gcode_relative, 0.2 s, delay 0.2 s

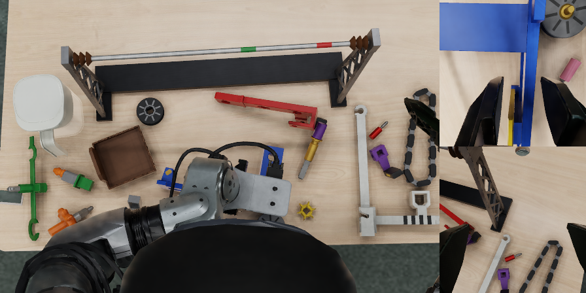R 299 -262 208, 70 36 -62, 40 -91 -8, 82. L 175 -7 54, -2 -24 -97, -99 17 -2, 32. Camera 109 20 821, 18 0 -98, 2 -100 0

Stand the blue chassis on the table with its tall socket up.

T2 G91 G1 X0.1 Y0.2 Z0.4 A-0.1 B-0.6 C0.3 S0.0
